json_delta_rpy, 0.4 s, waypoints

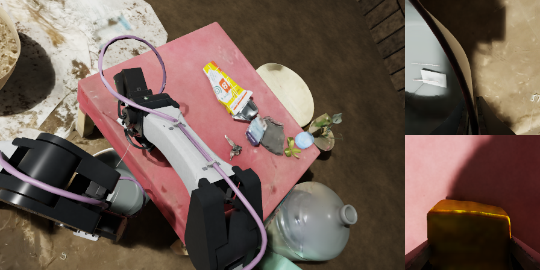R 313 35 27, 36 -6 -93, -14 -99 1, 60. L 99 -23 -180, 21 -27 -94, -95 -30 -12, 5. Camera 1 3 698, 52 -13 -85, 47 -78 41

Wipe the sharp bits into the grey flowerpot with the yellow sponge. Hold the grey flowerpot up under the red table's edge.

{"right": {"position": {"x": -61.1, "y": 4.1, "z": -6.6}, "rotation": {"roll": 0.4, "pitch": 3.8, "yaw": 0.0}, "grip": 0.55}, "left": {"position": {"x": 0.3, "y": 0.0, "z": 0.2}, "rotation": {"roll": 0.0, "pitch": 0.0, "yaw": -0.1}, "grip": 0.00}}
